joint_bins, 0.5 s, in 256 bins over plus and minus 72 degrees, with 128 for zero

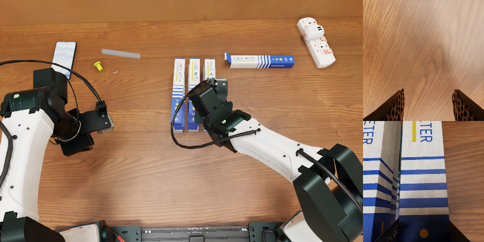R joints 36 101 57 -12 23 31, 377 -61 76, 64 -1 -77, -5 -100 -2, 32. L joints 9 87 69 -73 1 74, 255 287 142, 0 -2 -100, -91 -42 0, 42. Camera 68 26 801, 34 0 -94, -3 -100 -1

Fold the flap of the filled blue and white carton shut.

128 128 128 128 128 128 79 128 129 129 128 128 128 110
